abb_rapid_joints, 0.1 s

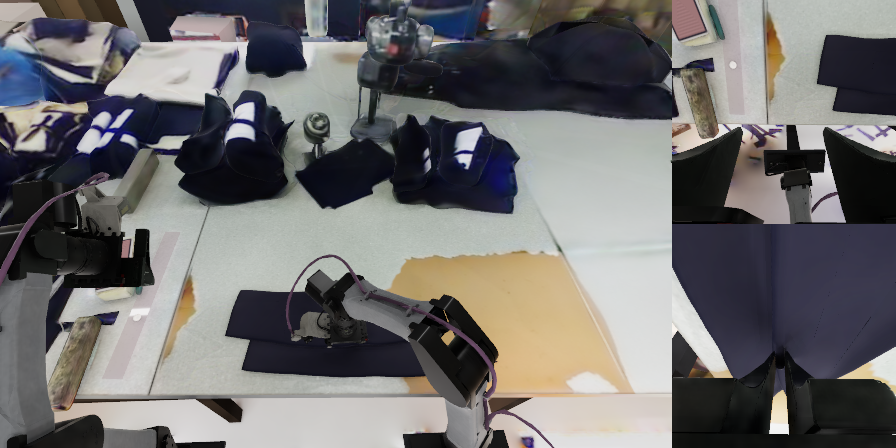R joints 44 111 76 -56 0 -48, 248 -109 39, -1 -2 -100, 100 3 -2, 9. L joints 11 84 111 -87 6 10, 275 348 327, 51 -1 -86, -2 -100 0, 87. Camera -60 -41 883, 63 -2 -77, -3 -100 0
T_ROB_R: MoveAbsJ [43.7,110.9,75.5,-56.1,0.1,-48.0], vmax, fine, tool0;
T_ROB_R: g_MoveTo 9.0;
T_ROB_L: MoveAbsJ [10.6,84.4,111.0,-86.6,6.1,10.0], vmax, fine, tool0;
T_ROB_L: g_MoveTo 87.0;

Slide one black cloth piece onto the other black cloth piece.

T_ROB_R: MoveAbsJ [43.7,106.6,69.7,-54.7,0.1,-47.3], vmax, fine, tool0;
T_ROB_R: g_MoveTo 0.0;
